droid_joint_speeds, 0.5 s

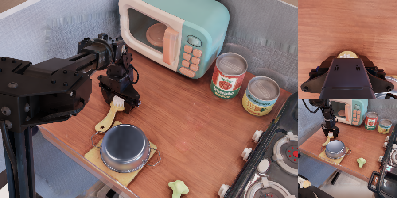R joints 21 26 10 0 52 18, 327 128 19, 0 0 -100, 6 -100 0, 40. Camera 34 -159 596, 47 34 -81, 59 -81 0

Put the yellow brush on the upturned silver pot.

[-0.13, -0.47, 0.20, 0.01, 0.28, -0.38, 0.44]
